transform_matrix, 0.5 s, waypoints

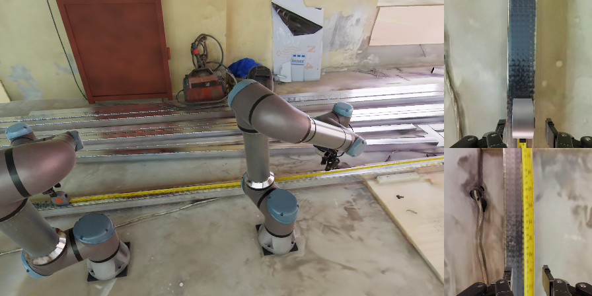R 255 -635 135, 1 -1 -100, -100 1 -1, 39. L 282 564 137, -1 -6 -100, 100 0 -1, 50. Camera -620 -10 1003, 77 -12 -62, -15 -99 0
right matrix: -0.014 -1.000 0.009 0.255 -1.000 0.014 -0.006 -0.635 0.006 -0.009 -1.000 0.135; gripper: 0.039
left matrix: -0.001 1.000 -0.007 0.282 0.998 0.001 -0.061 0.564 -0.061 -0.007 -0.998 0.137; gripper: 0.050

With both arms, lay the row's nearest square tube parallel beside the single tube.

right matrix: -0.014 -1.000 0.009 0.264 -1.000 0.014 -0.007 -0.638 0.007 -0.009 -1.000 0.157; gripper: 0.066
left matrix: -0.001 1.000 -0.005 0.292 0.999 0.001 -0.054 0.568 -0.054 -0.005 -0.999 0.161; gripper: 0.066
